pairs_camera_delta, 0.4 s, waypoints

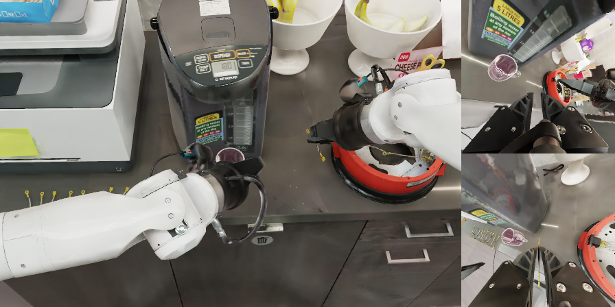R 157 -28 890, -47 13 87, 87 -9 49, 1. L 41 35 831, 51 -20 84, 68 -50 -53, 13. Camera 869, 0 -57 -82

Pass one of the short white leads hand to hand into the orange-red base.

R: position x=+90 y=-51 z=+37 rotation rx=+12.3 ry=+8.7 rz=-21.0 grip=-1 | L: position x=-116 y=+3 z=+30 rotation rx=-2.1 ry=-14.4 rz=+15.2 grip=+1
